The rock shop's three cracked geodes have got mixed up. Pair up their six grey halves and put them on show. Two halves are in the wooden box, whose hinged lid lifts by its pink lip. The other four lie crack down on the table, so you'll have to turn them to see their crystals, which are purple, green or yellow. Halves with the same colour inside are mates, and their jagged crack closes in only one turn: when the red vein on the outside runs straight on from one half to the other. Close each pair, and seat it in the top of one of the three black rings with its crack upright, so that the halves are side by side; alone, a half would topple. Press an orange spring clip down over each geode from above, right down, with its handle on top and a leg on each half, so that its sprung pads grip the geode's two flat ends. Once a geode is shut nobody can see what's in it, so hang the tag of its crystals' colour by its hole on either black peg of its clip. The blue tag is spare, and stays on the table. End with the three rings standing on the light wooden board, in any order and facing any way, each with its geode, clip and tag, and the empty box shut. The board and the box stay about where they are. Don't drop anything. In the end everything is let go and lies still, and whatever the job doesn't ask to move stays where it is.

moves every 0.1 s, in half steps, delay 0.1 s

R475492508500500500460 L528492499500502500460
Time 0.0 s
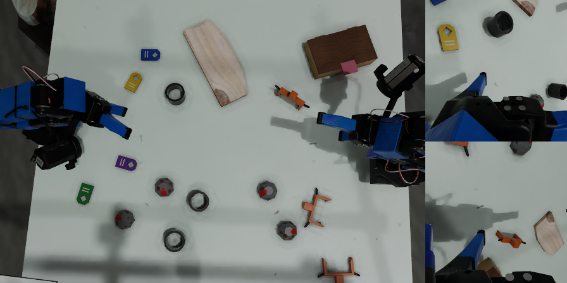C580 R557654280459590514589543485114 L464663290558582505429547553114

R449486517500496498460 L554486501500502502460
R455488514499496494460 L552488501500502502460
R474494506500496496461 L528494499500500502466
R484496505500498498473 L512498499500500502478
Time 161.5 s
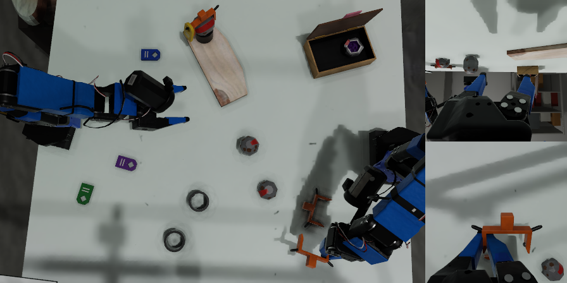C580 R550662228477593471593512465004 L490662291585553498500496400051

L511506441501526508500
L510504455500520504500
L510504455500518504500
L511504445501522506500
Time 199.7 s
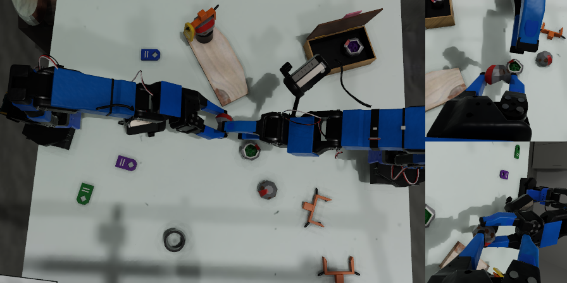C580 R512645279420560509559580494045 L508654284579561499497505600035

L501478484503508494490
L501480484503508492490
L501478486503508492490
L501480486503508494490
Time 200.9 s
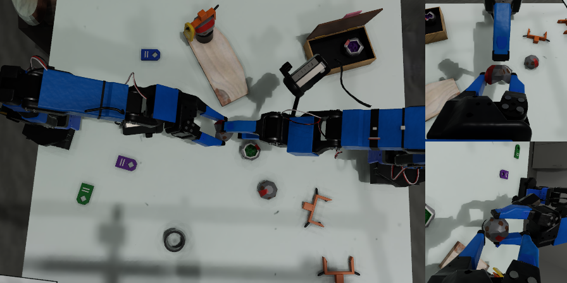C580 R512645279420560509559580494045 L508649280582558495505502600035

L502492496
L502496498
L502496498
hold
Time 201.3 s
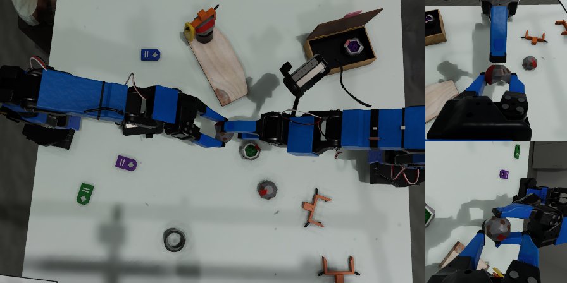C580 R512645279420560509559580494045 L508648279582557495506501600035

hold
R492508501503500506500
R486514501505498512500
R490518501505498508500
R496512500
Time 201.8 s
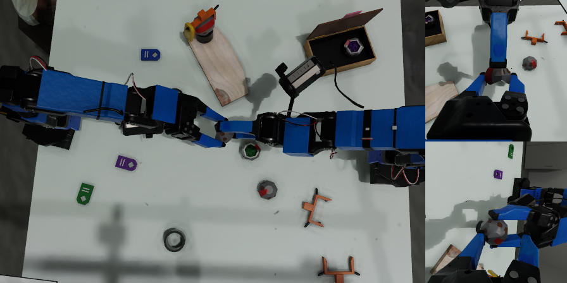C580 R510646279416554510554584497045 L508649279582557494506501600035

R496510500
R490510501
R488510501
R486504501
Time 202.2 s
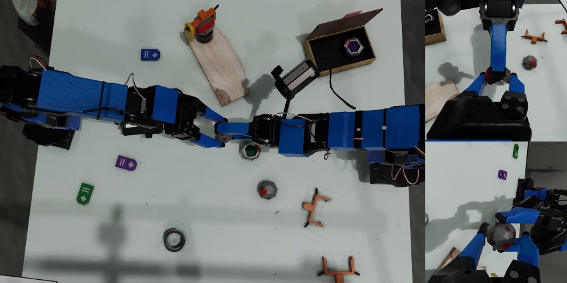C580 R509649279417555510555583497045 L508649279582557494506501600035

R488506501
R494502501
hold
hold
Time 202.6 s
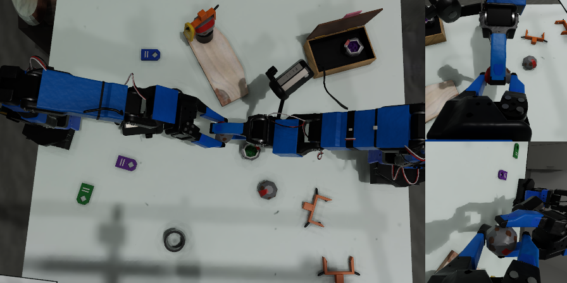C580 R507650279417555510555583497045 L508648279582557494506501600035

hold
R498492500500500504460
R496488500500500504460
R496492500500500500466
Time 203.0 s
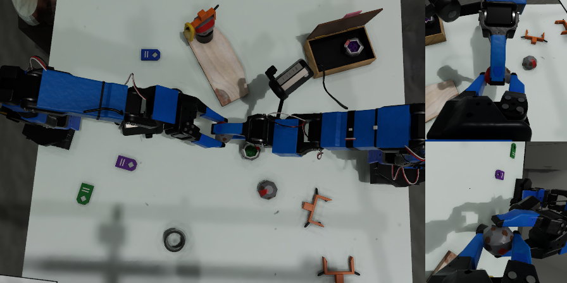C580 R507649279416554510554584497035 L508648279582557494506501600035

R500498500500500498466
R500496500500500500466
hold
L500498502500500500515
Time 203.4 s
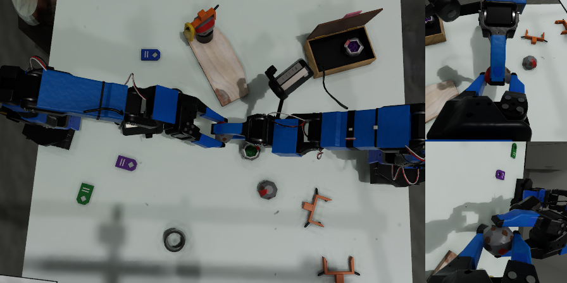C580 R507649279417555510555584497035 L508648279582557494506501600035

L500498500500500500515
L500500500500500500513
hold
hold
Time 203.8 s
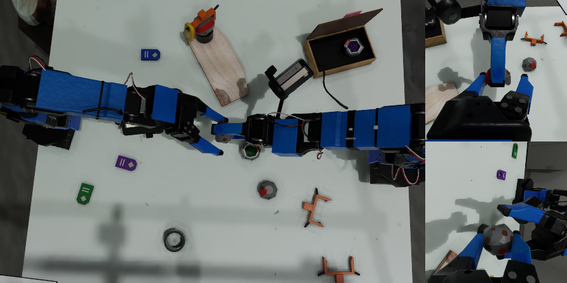C580 R507649279417555510555583497035 L508648279583556494506501600049

L498506500
L498504500
L499504508500496502500
L499504516500494502500
L483496514
L471488509
L471492509
L475498508501498508500
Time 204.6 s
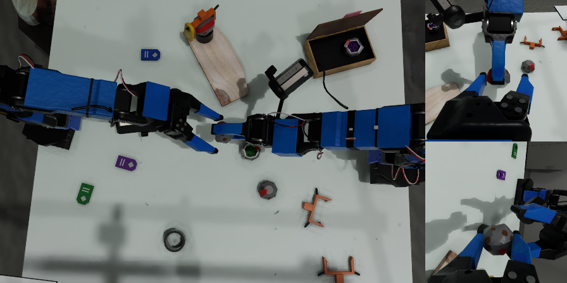C580 R507649279417555510555583497035 L505644280584553494506501600049

L479500508501498508500
L486502505
L480498506
L472490507
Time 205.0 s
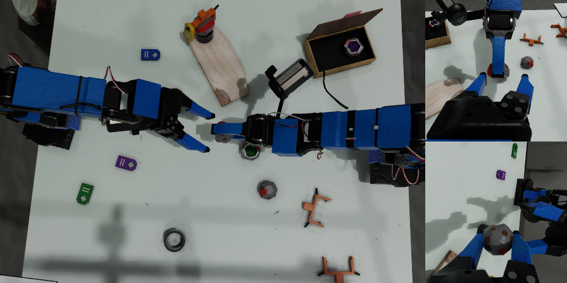C580 R507649279417555510555583497035 L502642280583555495506501600049

L481498508
L493506507
L495508507
L496508504
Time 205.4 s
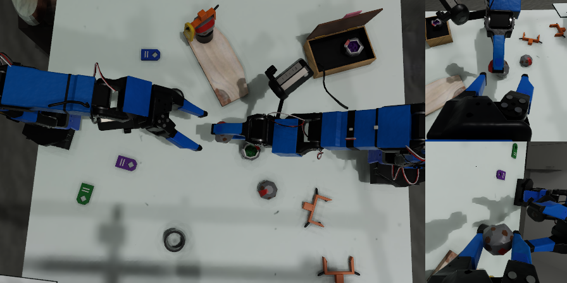C580 R507649279417555510555583497035 L499641281583555495506501600049

L496508504
L497506506
L496504504
hold
hold
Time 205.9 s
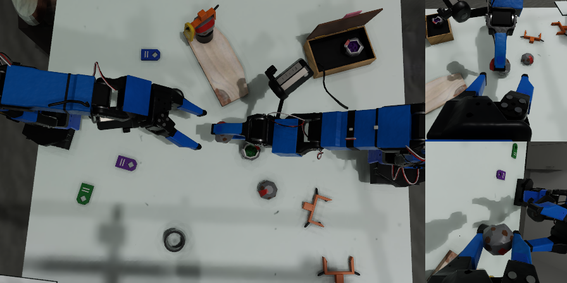C580 R507649279417555510555583497035 L499642281583556495505501600049

hold
R518494498 L488504501492494499500
R536490495500500496490 L476506502486490497500
R528496495 L484504501458470500500
R510500499 L498498500430450502500
